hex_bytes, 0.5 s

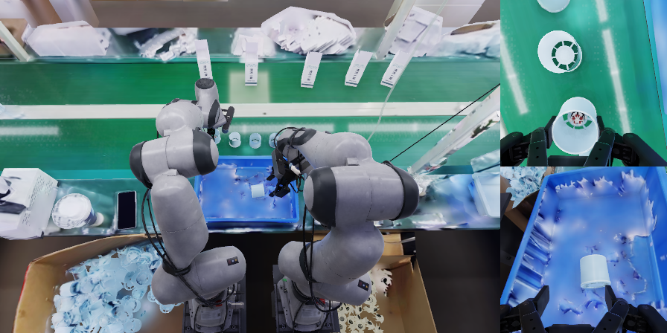R 98 1114 481, -55 81 -17, -8 15 99, 76. L -154 1152 763, 0 100 1, -22 1 -97, 56. Camera 1220, 1 89 46, 100 -1 0

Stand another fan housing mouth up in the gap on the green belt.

7AA80B8C17E183470C25080380F80A7E5805801D2B
